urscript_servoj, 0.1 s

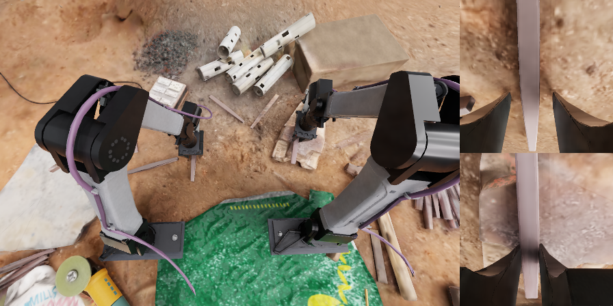R joints -7 114 59 -20 3 7, 340 -287 70, 24 -8 -97, -26 -96 1, 19. L joints -19 123 56 -15 -3 -18, 299 136 14, 15 0 -99, 0 -100 0, 46. Camera 51 -1 676, 36 -2 -93, -3 -100 1
servoj([-0.1285, 1.9980, 1.0300, -0.3558, 0.0479, 0.1300]) # right
rq_move(200) # right
servoj([-0.3248, 2.1472, 0.9759, -0.2544, -0.0502, -0.3188]) # left
rq_move(120) # left

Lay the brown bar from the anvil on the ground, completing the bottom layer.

servoj([-0.1270, 1.9806, 1.0421, -0.3909, 0.0425, 0.1415]) # right
rq_move(255) # right
servoj([-0.3232, 2.1357, 0.9863, -0.2751, -0.0510, -0.3171]) # left
